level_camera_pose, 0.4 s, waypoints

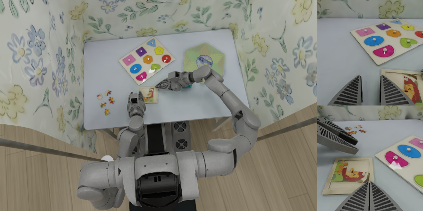R -19 1252 505, -79 61 2, 2 0 100, 0. L -149 1236 456, -10 62 78, 99 0 13, 37. Camera 1272, -1 96 29, 100 1 0
R495813376421561502502500600000 L463809364490562578599500513037

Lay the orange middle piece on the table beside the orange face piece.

R496814376421562502503500600000 L485810367504562578600500494038
